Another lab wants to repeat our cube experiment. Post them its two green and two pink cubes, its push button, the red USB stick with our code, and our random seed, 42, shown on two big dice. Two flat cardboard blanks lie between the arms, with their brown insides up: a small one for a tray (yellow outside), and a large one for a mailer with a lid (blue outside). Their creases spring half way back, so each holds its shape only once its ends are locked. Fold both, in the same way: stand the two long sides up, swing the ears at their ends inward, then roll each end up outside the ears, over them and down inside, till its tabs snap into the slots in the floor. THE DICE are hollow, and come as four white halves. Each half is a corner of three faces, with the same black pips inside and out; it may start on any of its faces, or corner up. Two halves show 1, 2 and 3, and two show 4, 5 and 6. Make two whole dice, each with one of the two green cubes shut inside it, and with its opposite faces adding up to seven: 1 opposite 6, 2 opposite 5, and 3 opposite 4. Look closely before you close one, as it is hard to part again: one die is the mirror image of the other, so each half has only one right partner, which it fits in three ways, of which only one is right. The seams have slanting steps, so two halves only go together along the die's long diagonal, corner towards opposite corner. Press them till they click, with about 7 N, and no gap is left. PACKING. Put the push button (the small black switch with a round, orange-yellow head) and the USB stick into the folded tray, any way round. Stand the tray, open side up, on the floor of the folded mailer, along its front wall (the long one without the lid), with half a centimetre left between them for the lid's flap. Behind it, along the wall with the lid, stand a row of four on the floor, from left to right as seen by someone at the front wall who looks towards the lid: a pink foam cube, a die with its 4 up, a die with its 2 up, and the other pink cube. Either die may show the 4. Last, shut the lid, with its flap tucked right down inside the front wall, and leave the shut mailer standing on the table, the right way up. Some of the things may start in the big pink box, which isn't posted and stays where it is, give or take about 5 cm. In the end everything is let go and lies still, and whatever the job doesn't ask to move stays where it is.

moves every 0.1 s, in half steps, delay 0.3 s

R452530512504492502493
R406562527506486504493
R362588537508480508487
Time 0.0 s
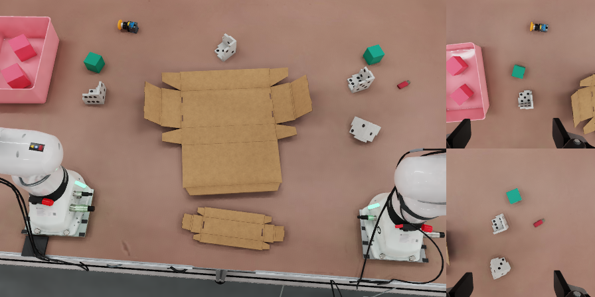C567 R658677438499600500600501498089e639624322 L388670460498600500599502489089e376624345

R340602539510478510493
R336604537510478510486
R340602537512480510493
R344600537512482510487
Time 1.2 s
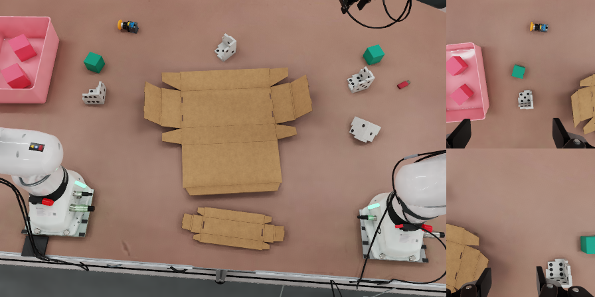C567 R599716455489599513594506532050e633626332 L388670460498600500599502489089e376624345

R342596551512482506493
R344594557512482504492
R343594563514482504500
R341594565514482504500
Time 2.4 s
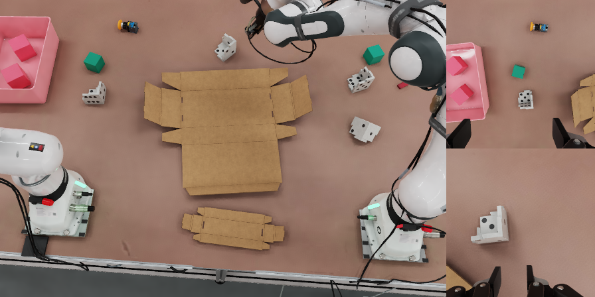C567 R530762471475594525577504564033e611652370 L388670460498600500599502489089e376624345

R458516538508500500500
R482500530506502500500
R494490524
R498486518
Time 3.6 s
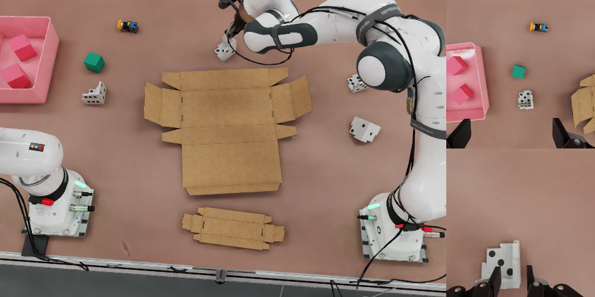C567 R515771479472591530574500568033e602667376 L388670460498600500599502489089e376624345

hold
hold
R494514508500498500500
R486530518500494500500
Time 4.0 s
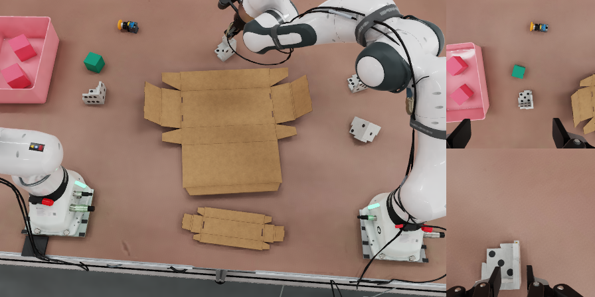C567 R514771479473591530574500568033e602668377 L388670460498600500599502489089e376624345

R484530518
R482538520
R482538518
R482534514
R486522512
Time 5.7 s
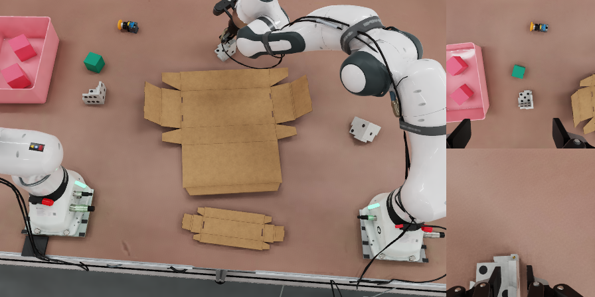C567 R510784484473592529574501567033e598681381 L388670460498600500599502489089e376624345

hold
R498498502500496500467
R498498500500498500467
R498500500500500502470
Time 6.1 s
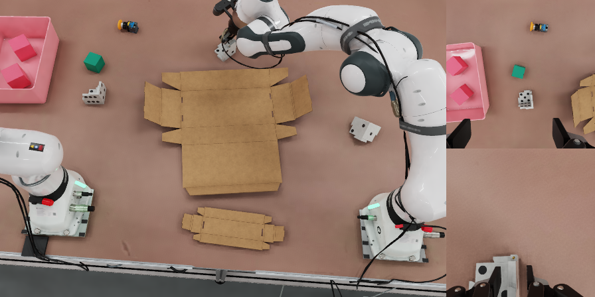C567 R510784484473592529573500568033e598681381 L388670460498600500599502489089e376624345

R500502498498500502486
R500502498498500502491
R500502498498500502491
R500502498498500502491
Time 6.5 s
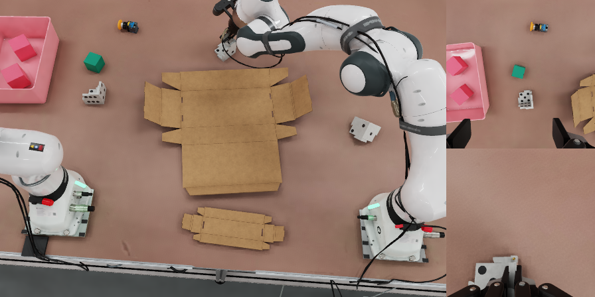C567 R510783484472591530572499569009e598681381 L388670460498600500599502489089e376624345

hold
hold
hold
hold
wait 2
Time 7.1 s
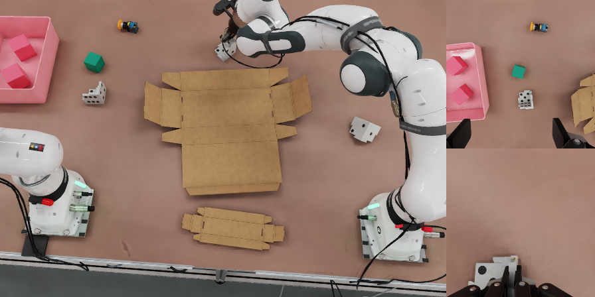C567 R510783485472591529572500569009e598681381 L388670460498600500599502489089e376624345

hold
hold
hold
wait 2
R504466496
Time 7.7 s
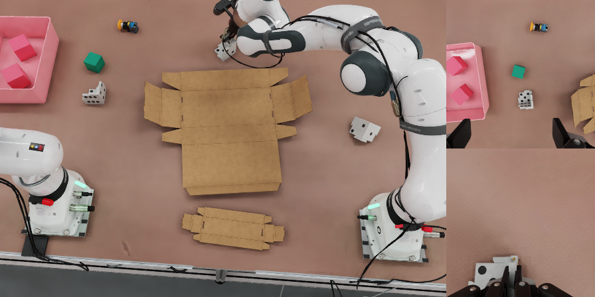C567 R510783485472591529572500569009e598681381 L388670460498600500599502489089e376624345

R512430492500496498491
R552396474500488496491
R596368455498480494491
R643372429496474492491
R677386407494470490491
R697414388496470488491
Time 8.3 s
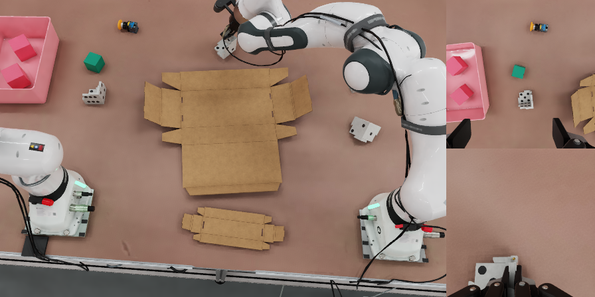C567 R511778485470591529569501572009e601677381 L388670460498600500599502489089e376624345

R703436378496470488491
R701454374498470490491
R697462378500472492491
R697468382500472492491
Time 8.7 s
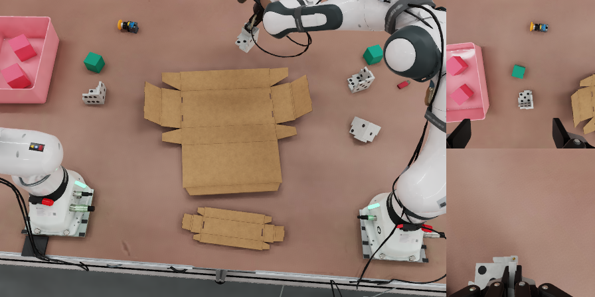C567 R531763479467592522558501582009e617659377 L388670460498600500599502489089e376624345

R697474386502472492491
R697478390502474490491
R699482388502474490491
R697488388500474488491
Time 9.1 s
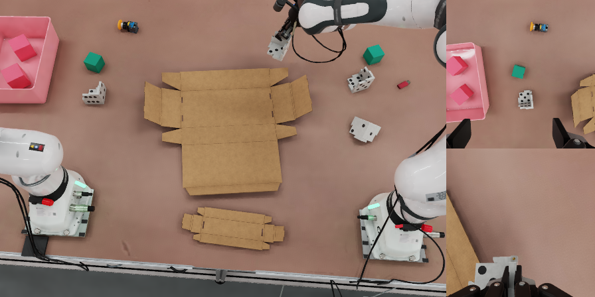C567 R554759467464592515545503589009e632645368 L388670460498600500599502489089e376624345

R697490388500474488491
R697496390500474488491
R695498392502474488491
R693502394502474490491
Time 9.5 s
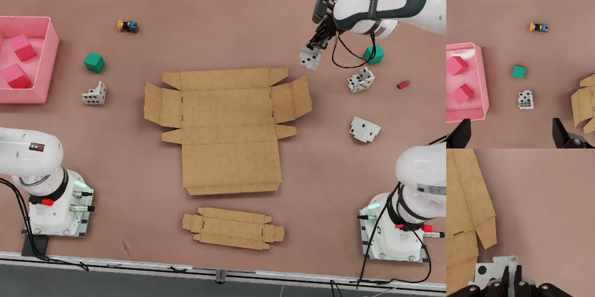C567 R580757455460591510529502596009e643635356 L388670460498600500599502489089e376624345

R689506394500476490491
R689510396500476490491
R687514398500476492491
R681522400500476494491
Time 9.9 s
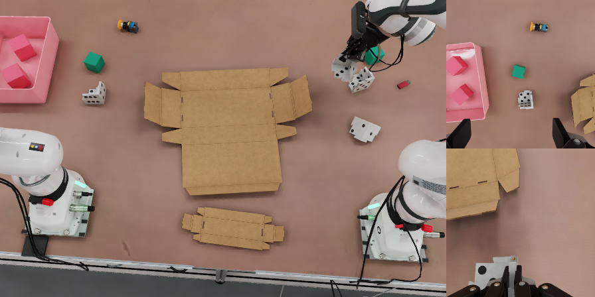C567 R610759441459591504511501599009e645629343 L388670460498600500599502489089e376624345

R675528403500476496491
R661540409498478496491
R649550415496478494491
R615564431496480496491
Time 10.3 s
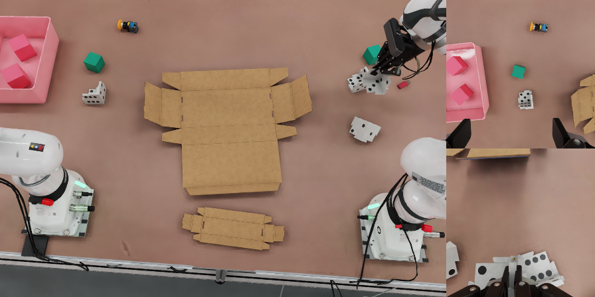C567 R636763430458591499496499600009e647628338 L388670460498600500599502489089e376624345

R588576445494482498491
R556576462494488498491
R538572478496494496491
R526562490496498496491
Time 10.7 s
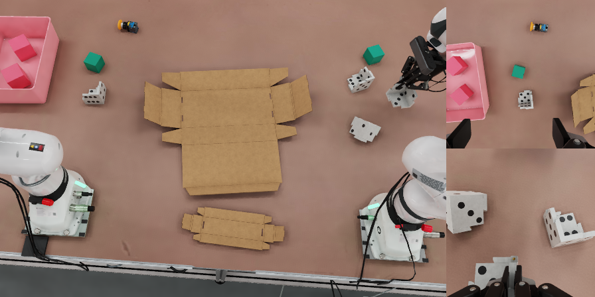C567 R656770419459591495484498599009e653629339 L388670460498600500599502489089e376624345

R522556494496498494491
R522536494496500494491
R522522494496500494491
R522510494496500494491
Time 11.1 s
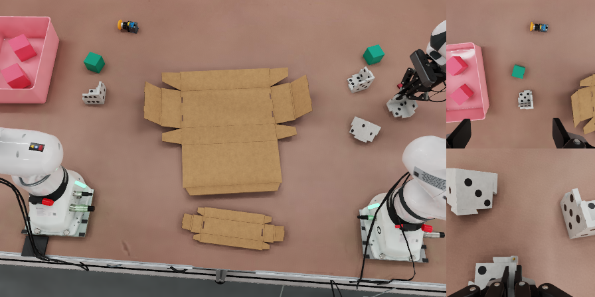C567 R659780416458590493480498598009e661633343 L388670460498600500599502489089e376624345

R524502494498500492491
R522504490496500492491
R522504490496500492491
R518502490496502492491
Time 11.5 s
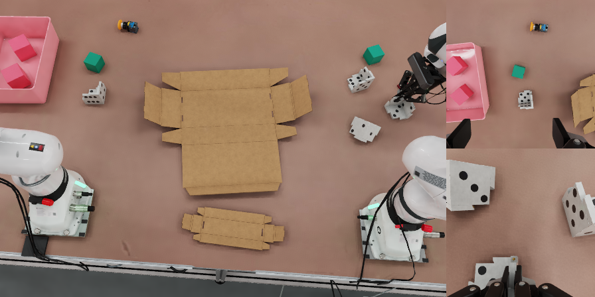C567 R659783417457590493480498598009e664635345 L388670460498600500599502489089e376624345

R514502492496502494491
R510500492498504496491
R508500492
R508500492498504496517
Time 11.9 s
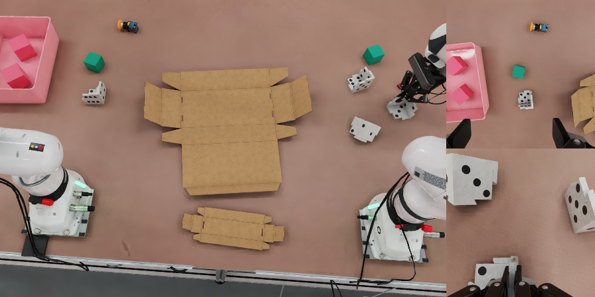C567 R661784417459591492478499598009e664635346 L388670460498600500599502489089e376624345

R508500492498504496517
R508500492498504496517
R502500494498504498506
R498498494
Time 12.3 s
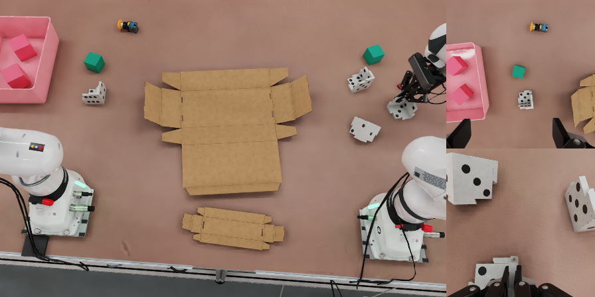C567 R661784417459591492478499598009e664635346 L388670460498600500599502489089e376624345

R494498496
R494498496
R496498496
R496496496
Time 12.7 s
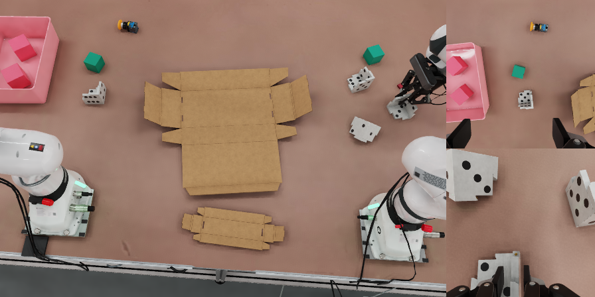C567 R663784416460591492480500598026e664635346 L388670460498600500599502489089e376624345

R498496498
R500496498
R500494498
R500494498
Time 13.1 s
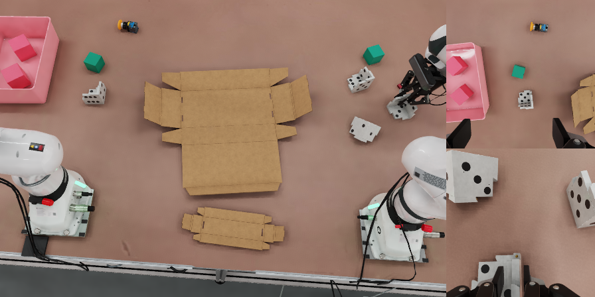C567 R662784416460591492480500598026e664635346 L388670460498600500599502489089e376624345

R500496498
hold
hold
hold
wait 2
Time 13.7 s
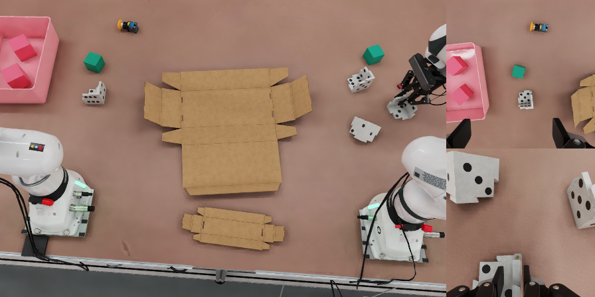C567 R662784415460591492480500598026e663634345 L388670460498600500599502489089e376624345

R510474504 L540542496496516500494
R520448506 L578584491492532498493
R522420508498504500500 L614620489488544496487
R518396510498506500500 L634640485486550496493
R456394514490528498500 L636644485486552494487
R392398517482550496500 L634642485486554492493
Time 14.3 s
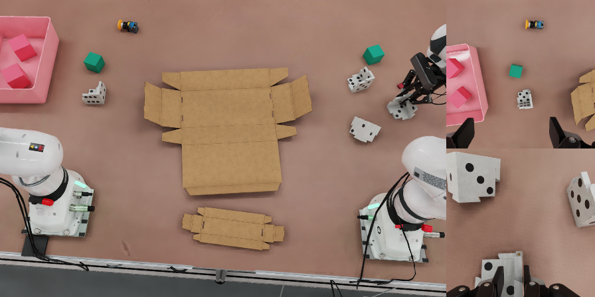C567 R663783415461592492480500598026e663634344 L391674460497600499599502484083e376624345

R336420517476566492492 L630636485486554490487
R306442512474570490492 L628634485486552490493
R296460506474572490489 L630634485486552488487
R302472506476574490500 L630634485486552488493
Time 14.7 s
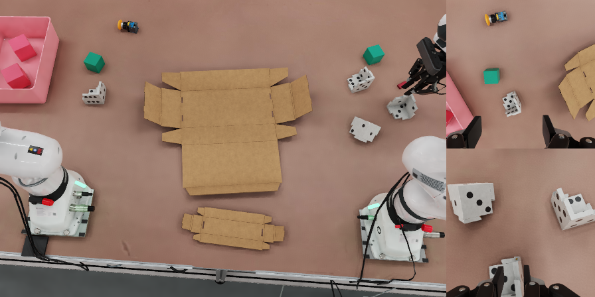C567 R658768417462592492496507600026e652629337 L414698457497600491590499456069e380625350

R308482512478576490493 L632634487486552486487
R310488516478578492500 L632634487486552486493
R308492520480578494493 L634634489486552484489
R306496522480578496500 L634632489486552484495
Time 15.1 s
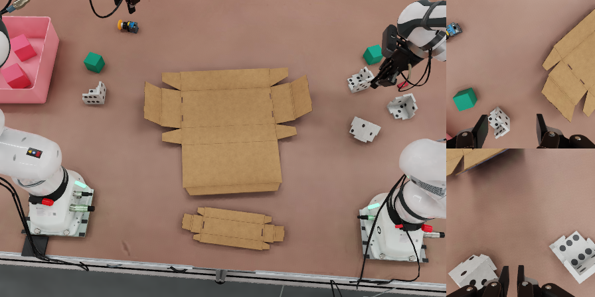C567 R631762418465593491529520594014e638626332 L431716455498599486577492437057e384627357

R302500522480578496493 L638630493484550482495
R300506524480576500500 L640628497484550482500
R350506525484554504500 L602588505488536486500
R350514531484552508500 L604590507490536486500
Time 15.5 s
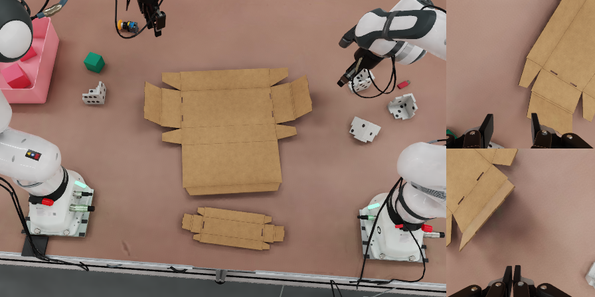C567 R604762419470595494565525572007e631626330 L450738452499598480557484419046e391633369

R392512533486536510500 L570552511494524490500
R370518537484544510500 L584568509494530488500
R390516531486534510490 L562546509496524492500
R362524531482544508497 L574562507496528490500
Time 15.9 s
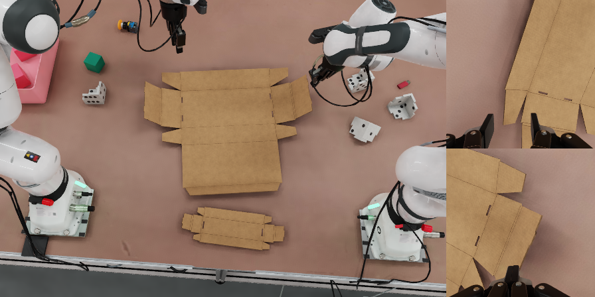C567 R579762419474597498588524541003e629626333 L468757449500596472536474410045e399643381

R390524529486534508497 L554544512498520494500
R362532531482546506500 L566560509496526492500
R340550531480556504500 L572566509496528490500
R316564534478568502500 L580576509496532490500
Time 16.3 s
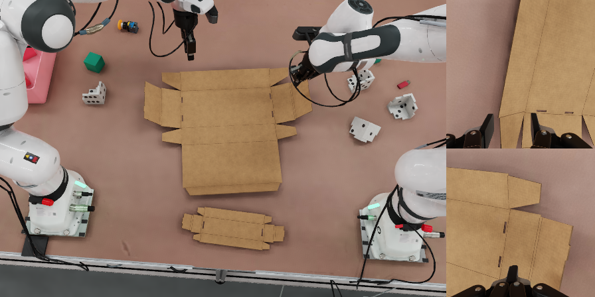C567 R564764420474597499594526521000e630629342 L477766448502595469524469408045e403651387

R316586530476568502500 L562558511496524492500
R332606529476566502500 L542536514498514496500
R376620533480558500500 L520514516500508498500
R410628537482552498500 L506496516502506500500
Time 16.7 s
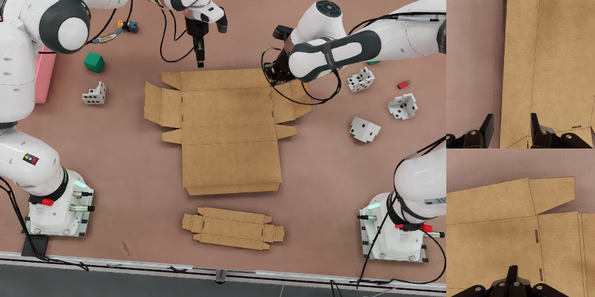C567 R547766421474597500596526495000e627633350 L485773448502594466512466407045e408658392

R448602534488534498500 L502490512
R472572530492518498500 L500490508
R486544528496508498500 L500492504
R494526524
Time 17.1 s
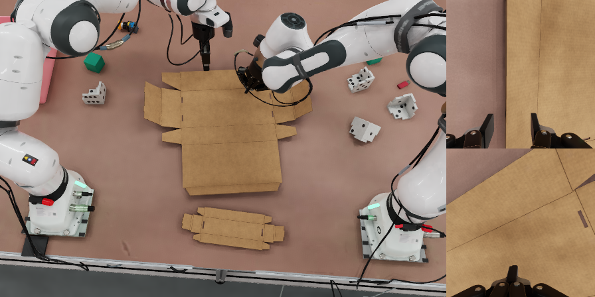C567 R525779422473596499589524460000e614644362 L490779448503594465507465407045e411664395

R496522520
R498524514
R498526510 L500504500
R496524506 L500504500
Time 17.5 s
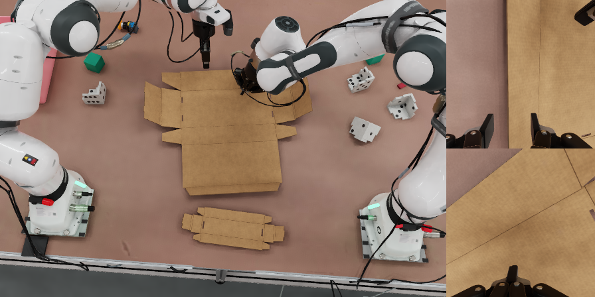C567 R523783423473596499586524455000e611648365 L490778449502594466506466406045e411664395

R494516504
R496508502
hold
R502494498
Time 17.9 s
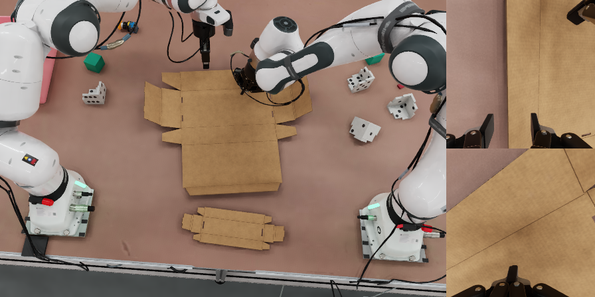C567 R523786425474597498586522454000e610650367 L490778449501594466505466406045e411664395

R504492498
R504494496
R504494496
R504494496
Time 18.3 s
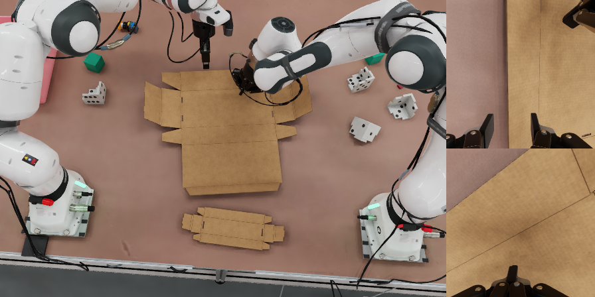C567 R522787426474597498586522454000e609651368 L490778449501594466505466406045e411664395

R504494496
R504494496
R504494496
R504494496
R504494496
R504496496
R504498496
R504500496
R504502496
hold
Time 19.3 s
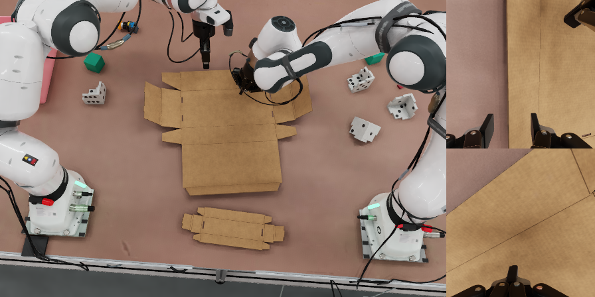C567 R522786426474597498586522455000e609651367 L490778449501594466505466406045e411664395

hold
hold
hold
hold
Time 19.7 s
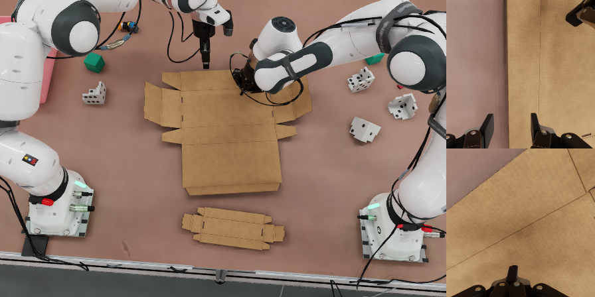C567 R522786425475597498586522455000e609651367 L490778449501594466505466406045e411665395

R494516502 L500518494
R488534502 L500534486
R488538504 L500548480
R488540504 L500558476
R488540506 L498560474
R488540508 L496558474
R488534510 L496540480
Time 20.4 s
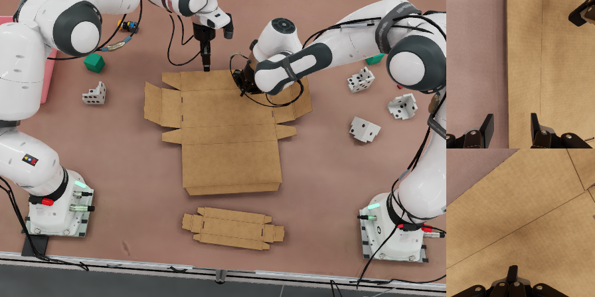C567 R523787424475597498586521454000e609651367 L491782448502594465505465406045e411666396

R490540508 L496522484
R492546506 L496506490
R494550504 L494498494
R494544504 L494498494
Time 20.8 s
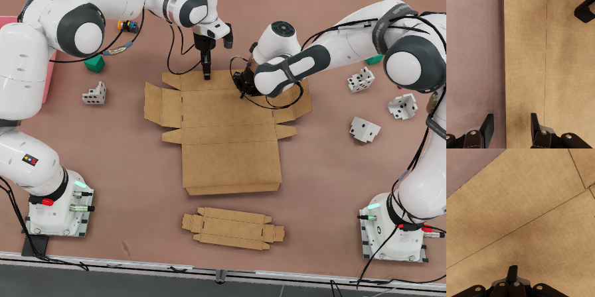C567 R523790424475597498586521454000e608652368 L491790445502593465505464407045e412668397

R494542502 L494498494
R496548500 L494498494
R498554500 L492496494
R500558498 L492494496
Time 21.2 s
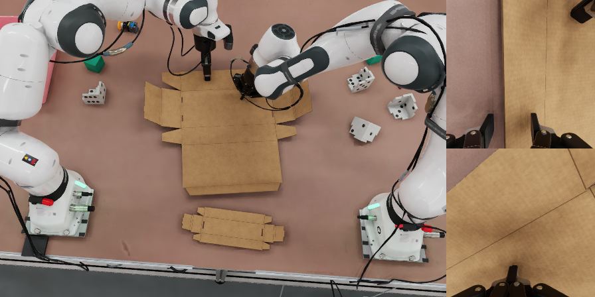C567 R523792424474597498586522454000e608653369 L491791445503594465505465407045e412669397

R502564496 L492492500
R502566494 L492492502
R502566494 L494496502
R502566494
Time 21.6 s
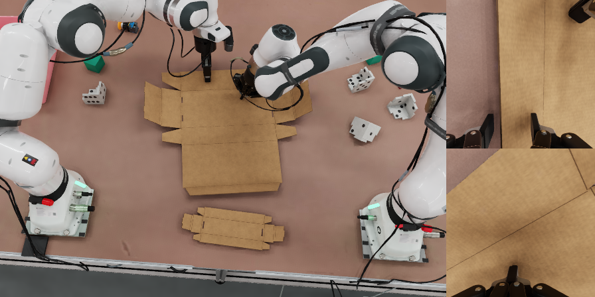C567 R523792424474597499586523454000e608653369 L491791444502594465504465406045e412668397

R502566494
R502566494 L502504500
R502566494 L504502500
R502566494 L504502500
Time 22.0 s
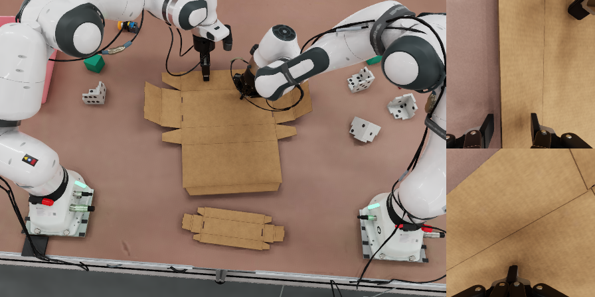C567 R523792424474596499586523454000e608653369 L490790444501594466505466406045e412667396

R502566494
R502566494
R502566494
R502566494
R502566494
R502566494
R502566494
R502566494
R502566494
R502566494
R502566494
R502566494
R502566494
R502566494
R502566494
R502566494
R502566494 L502498492
R502566494 L504494484
R502566494 L504486478
R502566494 L502476472502500500500
R502566494 L500468466508500500500
R502566494 L496458460514500500500
R502566494 L490448454522500502500
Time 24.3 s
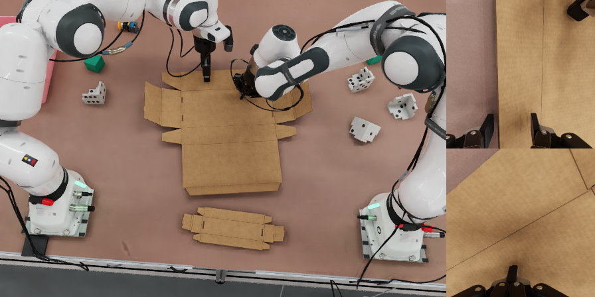C567 R523792424474596499586523454000e608653369 L491790443501594466505466406045e412666395

R502566494 L482442448526502504500
R502566494 L476452452520502506500
R502566494 L472464460514504506500
R502566494 L470478472508502506500
